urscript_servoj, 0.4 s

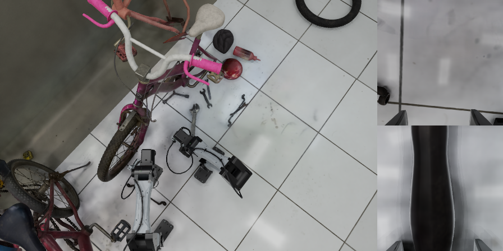R joints -4 56 20 -43 0 -4, 152 -239 15, 19 0 -98, 0 -100 0, 45. L joints -53 98 89 -82 1 -58, 182 -16 171, -1 0 -100, 9 -100 0, 40. Camera 6 -77 1420, 15 -18 -97, -81 -59 -1
servoj([-0.0706, 0.9748, 0.3519, -0.7546, -0.0076, -0.0663]) # right
rq_move(138) # right
servoj([-0.9267, 1.7137, 1.5591, -1.4263, 0.0110, -1.0205]) # left
rq_move(151) # left

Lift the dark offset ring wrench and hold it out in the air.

servoj([-0.1933, 0.8198, 0.5062, -0.9664, -0.0173, -0.0610]) # right
rq_move(148) # right
